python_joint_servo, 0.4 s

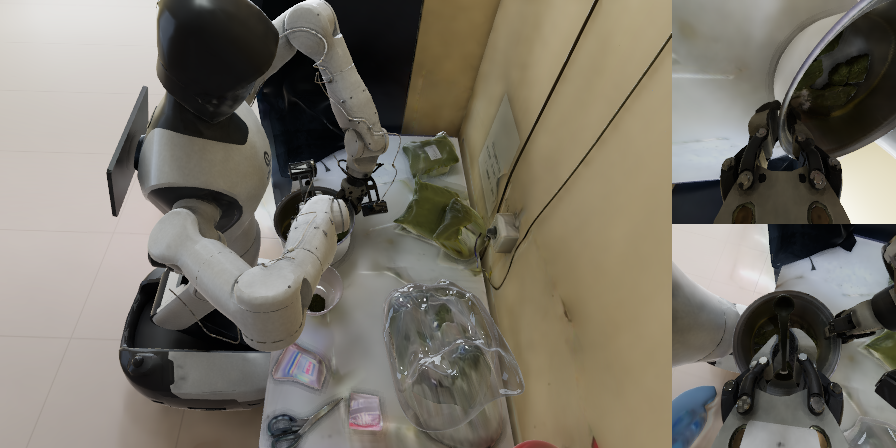R joints -140 50 142 -129 -4 -23 14, 227 33 212, -19 74 -65, 96 27 3, 14. L joints 130 85 -114 -105 -44 -24 -30, 328 88 109, -18 -19 -97, -87 -43 24, 7. Camera 311 -726 1147, -1 59 -81, 100 3 1
right.servo_j([-2.443, 0.867, 2.474, -2.257, -0.071, -0.407, 0.239])
right.gripper.move(0.014)
left.servo_j([2.273, 1.481, -1.998, -1.826, -0.773, -0.414, -0.529])
left.gripper.move(0.007)

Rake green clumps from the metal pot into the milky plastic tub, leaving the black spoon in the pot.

right.servo_j([-2.680, 1.056, 2.486, -2.031, -0.337, -0.545, 0.060])
right.gripper.move(0.000)
left.gripper.move(0.000)
